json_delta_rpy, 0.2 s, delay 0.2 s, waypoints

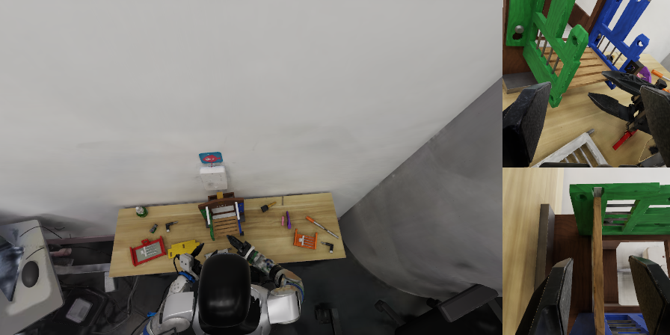R 245 25 73, 61 79 -1, 0 1 100, 39. L 190 101 133, 82 -53 -21, -44 -82 37, 63. Camera 30 -40 1205, 43 -2 -90, -1 -100 2

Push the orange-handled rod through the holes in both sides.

{"right": {"position": {"x": 16.2, "y": -25.8, "z": 3.2}, "rotation": {"roll": 0.1, "pitch": -0.5, "yaw": -3.1}, "grip": 0.49}, "left": {"position": {"x": -0.1, "y": 0.0, "z": 0.1}, "rotation": {"roll": 0.3, "pitch": 0.1, "yaw": 0.4}, "grip": 0.79}}
